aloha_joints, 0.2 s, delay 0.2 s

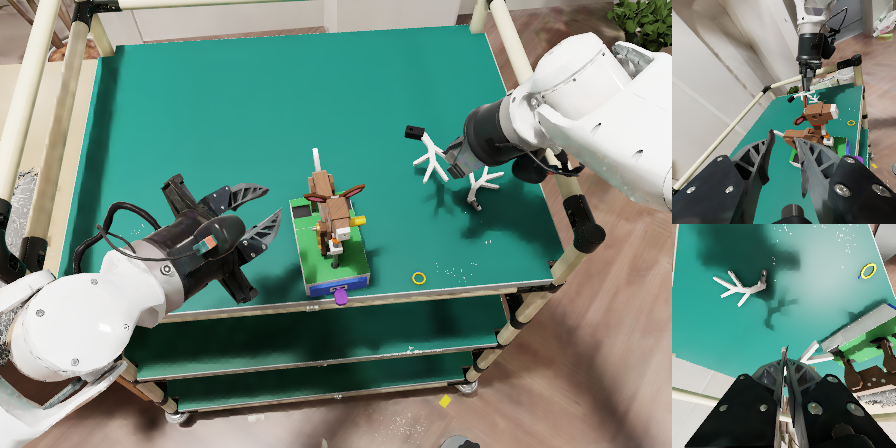R joints 11 -61 -45 -52 -88 -27 -32, 643 -205 134, 41 32 -86, -68 73 -5, 5. L joints 35 -30 -20 -113 -38 20 -4, 516 58 229, 68 -62 -39, -72 -46 -51, 27. Camera 179 6 746, 51 -5 -86, -9 -100 1
[0.611, -0.515, -0.356, -1.970, -0.657, 0.340, -0.068, 0.31, 0.198, -1.068, -0.787, -0.905, -1.537, -0.477, -0.559, 0.06]

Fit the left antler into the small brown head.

[0.640, -0.457, -0.417, -2.041, -0.825, 0.347, -0.036, 0.32, 0.319, -1.064, -0.814, -0.994, -1.618, -0.481, -0.649, 0.00]
